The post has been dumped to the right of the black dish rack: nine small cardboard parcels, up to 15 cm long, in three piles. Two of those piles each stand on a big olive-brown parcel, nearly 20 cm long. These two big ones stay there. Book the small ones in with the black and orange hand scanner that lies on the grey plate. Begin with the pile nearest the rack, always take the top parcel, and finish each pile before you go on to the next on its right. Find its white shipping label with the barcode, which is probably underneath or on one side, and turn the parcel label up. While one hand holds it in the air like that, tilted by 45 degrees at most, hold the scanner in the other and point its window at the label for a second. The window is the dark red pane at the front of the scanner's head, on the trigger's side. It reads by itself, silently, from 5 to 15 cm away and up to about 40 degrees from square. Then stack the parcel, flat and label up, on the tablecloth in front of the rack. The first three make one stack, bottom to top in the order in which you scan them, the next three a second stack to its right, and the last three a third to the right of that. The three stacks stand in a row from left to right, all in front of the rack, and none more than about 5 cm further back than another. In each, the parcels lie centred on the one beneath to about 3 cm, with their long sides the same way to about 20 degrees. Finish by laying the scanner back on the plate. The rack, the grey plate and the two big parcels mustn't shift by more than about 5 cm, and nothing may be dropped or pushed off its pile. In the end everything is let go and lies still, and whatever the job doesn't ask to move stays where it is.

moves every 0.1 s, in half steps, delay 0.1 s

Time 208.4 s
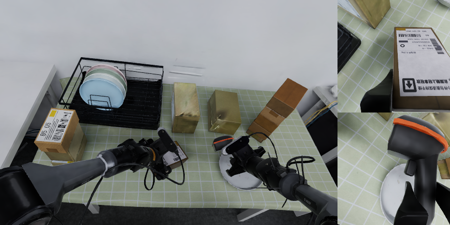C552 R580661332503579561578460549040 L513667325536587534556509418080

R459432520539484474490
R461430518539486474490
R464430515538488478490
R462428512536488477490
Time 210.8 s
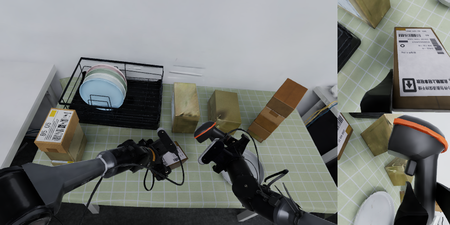C552 R566641335507550586551424540040 L512668324536586535557509418080

R544560495472516526490 L432506522511470478490
R543564493470516526490 L431502524513466476490
R543566491467516528490 L431500524514464474490
R543564489467516528490 L430500521515462477490
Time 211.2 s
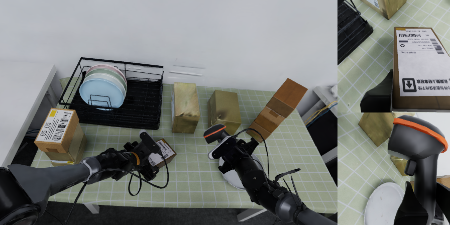C552 R575650334508563578566438543040 L500671327538581545569507428080

R544564487465518529490 L428500521515460479490
R542562485465518529490 L426500520518460482490
R542562485463518529490 L423500522518458484490
R543562483464518531490 L424498520520458484490
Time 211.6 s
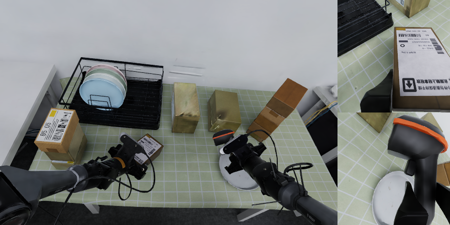C552 R584659333506577563581459542040 L488673329534572560584505446080

R543562481462518531490 L420498519520456486490
R544560477464518531490 L418500517521454486490
R543560475462518533490 L416504516521452488490
R541560472464518533490 L415510512519452490490
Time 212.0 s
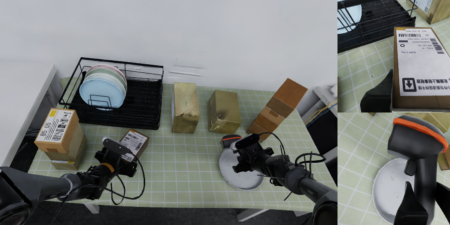C552 R592666332501586550590477538040 L479673331525564573593504464080

R539560472464518533490 L414512510519452490490
R533564472469514530490 L414516508519454490490
R522562474474512527490 L421518507518456492490
R509548477481506520490 L442514503513468495490
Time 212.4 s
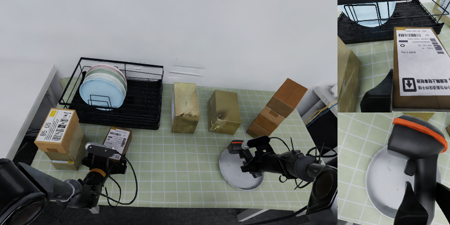C552 R601676329494593536596495529040 L466676333507555583599502490080

R497540485489502514490 L461520501509478496490
R488536489493500511490 L474526498507488497490
R488536491496498509490 L480530496504492499490
R490530490496500507490 L484524497504494499490
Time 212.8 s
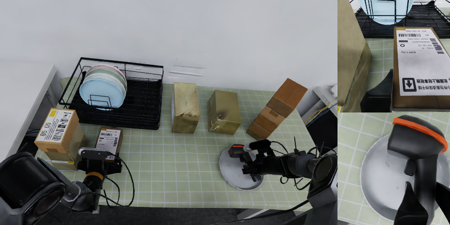C552 R601680329490594534596499529040 L462680334502553585600501497080

R490526488497500505490 L489518495
R489524485495500505490 L493516496
R487524485494500507490 L495516497
R487524485494500507490 L494516499
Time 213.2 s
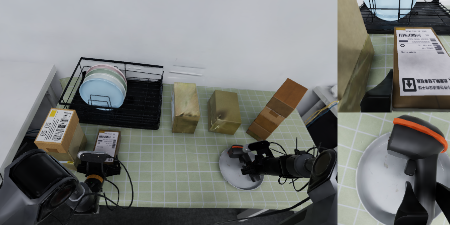C552 R602682329491594534596498529040 L461684333501553585600501498080

R485524484494500507490 L496514499
R485520484496500507490 L496510499
R485516484496500507490 L496506499
R483514484496498507490 L497506497
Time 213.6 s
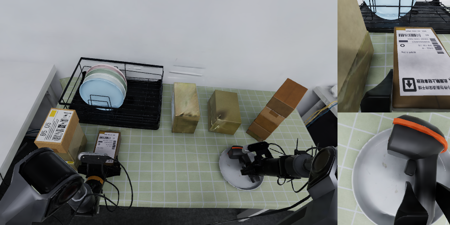C552 R602684329492594534596498528040 L461685334501551586600500498080

R485512484494500507490 L497504497
R485512482494498507490 L497504497
R485512484494500507490 L497504497
R487510487494498507490 L497504497
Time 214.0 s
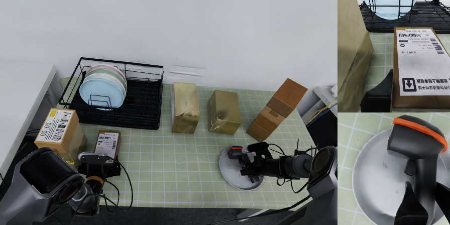C552 R602685328491594533596499528040 L461685334501551586600500498080

R488506491497498505490 L497504497
R491502494 L497504497
R493502496 L497502497
R493502496 L497502497
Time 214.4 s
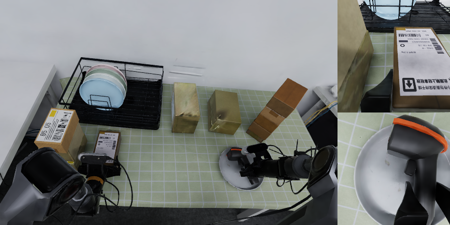C552 R601685328490594533596500528040 L461685334501551586600500498080

R493502496 L497502497
R495502497 L497502497
R495502497 L497502497
R497502497 L497502497
R497502497
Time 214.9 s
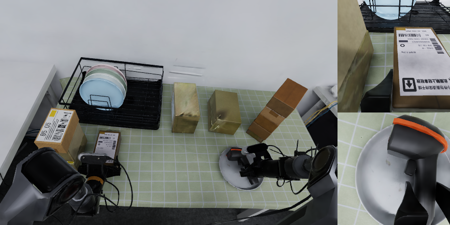C552 R601685328490594533596501529040 L461685334501551586600500498080

R497502497
hold
hold
hold
R498502498500500500531 L500500500500500502521
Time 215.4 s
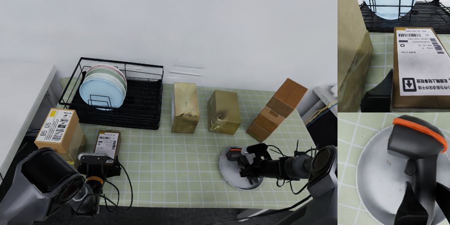C552 R601685328489594533596501529040 L461685334501551586600500498080

R498502500500500500531 L500500500500500502521
R500500500500502500526 L500500500500500502517
R510496510503502497507
R512494511
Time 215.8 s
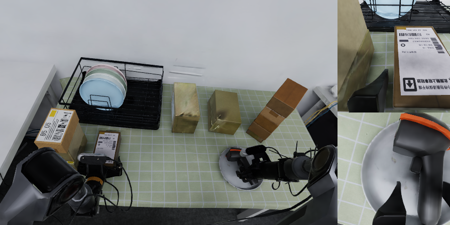C552 R599686326487594531596503529069 L461686333501551586600501498099

R510494510
R510496508
R509496506
R507498506
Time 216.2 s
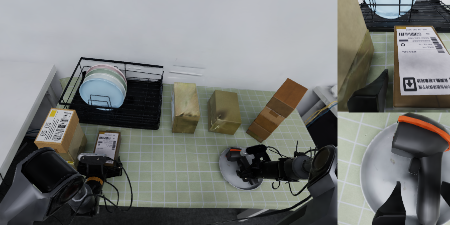C552 R600686327488594532596503528069 L461686333501552586600501498099

R506484501 L500492490
R505470497 L501486478
R504452491 L500476461
R502440484 L501468451
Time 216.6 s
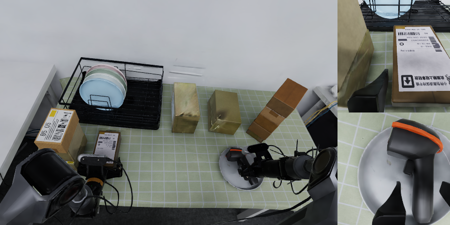C552 R601680327490594534596500528069 L462684329501552585600502498099

R503434488500502502500 L498462446
R507434495500506502500 L498458444
R512436509502512500530 L496460444
R516438518504516499530 L498462444
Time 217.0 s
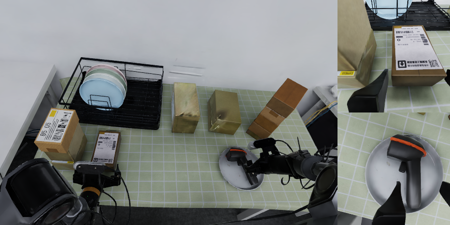C552 R603670329491593536597500524090 L462678320501552585600502497099

R517440524504520499517 L498458463
R517440526506522499500 L496452483
R516442528507522497500 L495466495
R518442531507522497500 L498484498
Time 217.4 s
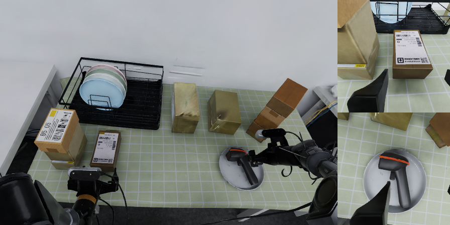C552 R605661333496591540599499513099 L461672317501551586600501498099

R519442533507522497500 L499496496
R521442533507522497500
R519442533509522498500
R519442533509522496500
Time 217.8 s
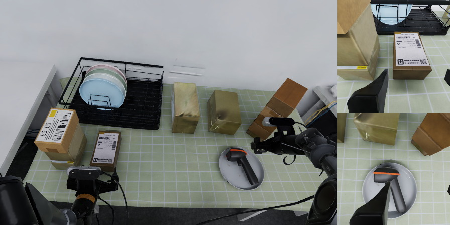C552 R609651341503589546600497498099 L461672316501551586600501498099

R521442533509524496500
R521440533509524496500
R523440534511524496500
R523442534511524496500
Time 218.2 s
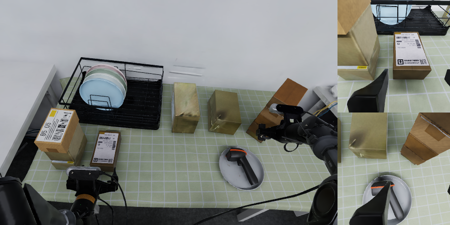C552 R612641347511586550599496485099 L461671316501551586600501498099

R523442534511524496500
R523444534509524496500
R523448534509524496500
R523450534509524498500
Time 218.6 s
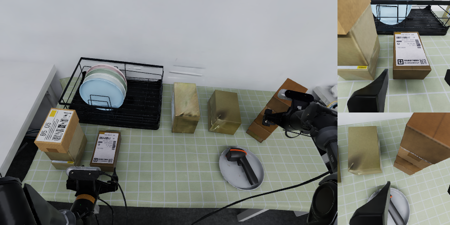C552 R615632353519582554596496473099 L461671316501551586600501498099

R525450536509526496500
R525450536509526496500
R524450538511526496500
R524450538511526496500
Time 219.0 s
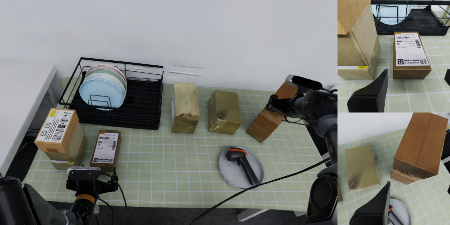C552 R618623360527578556592497460099 L461671316501551586600501498099

R524450540512526494500
R526450541512526494500
R527452543512526494500
R527456543512526494500
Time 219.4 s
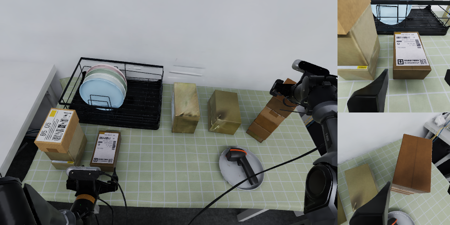C552 R622615368536573558585499448099 L461671316501551586600501498099

R521472527507520495500
R521482527505518497500
R523490528503516497500
R524492530500516498500
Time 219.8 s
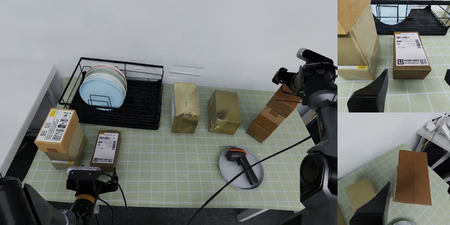C552 R624611374543570557579501439099 L461671316501551586600501498099

R518496518500512498500
R514504509496506499500
R513512507494504499500
R513514507494502499500
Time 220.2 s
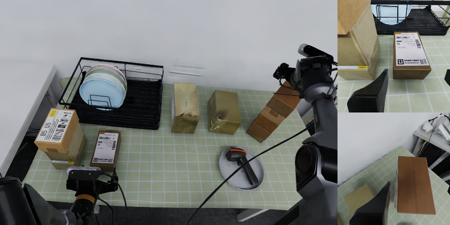C552 R626611377545570555576502436099 L461671316501551586600501498099

R513516507494502501500
R513516505494500501500
R514516503493502503500
R514516501493502503500
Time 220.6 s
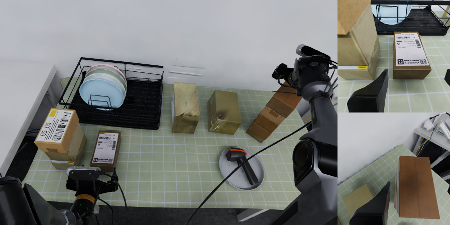C552 R627614379544572553577501436099 L461671316501551586600501498099

R513510499
R511506496
R509502496
R509500496
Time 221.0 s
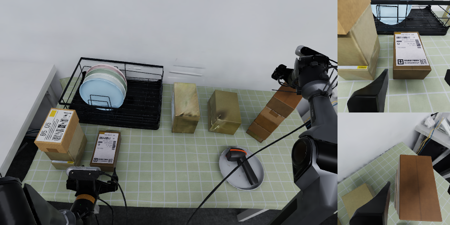C552 R627615379543573552577501436099 L461671316501551586600501498099

R509500496
R509502496
R507502495
R505500497
hold
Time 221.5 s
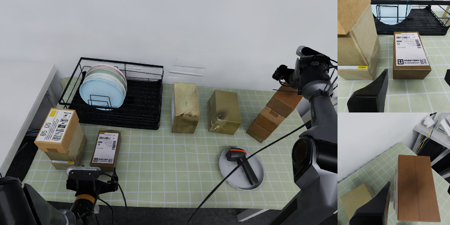C552 R628615379544574552576500435099 L461671316501551586600501498099

hold
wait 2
R506518501498500502500 L516492503495500487500
R511534505493500505500 L531482507491498475500
R515544505492500507500 L549474511487500466500
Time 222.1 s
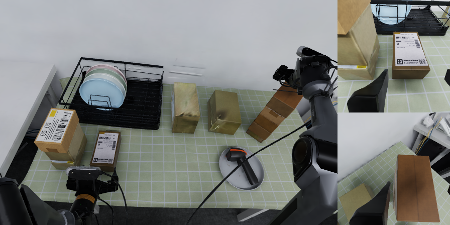C552 R630618379543575550576499435099 L464670316505554584600494498099

R513544507492498508500 L558468515484500462500
R508532508494498507500 L562464514482500459500
R506522510497498505500 L562462514482500459500
R506516510497500503500 L562462514482498459500
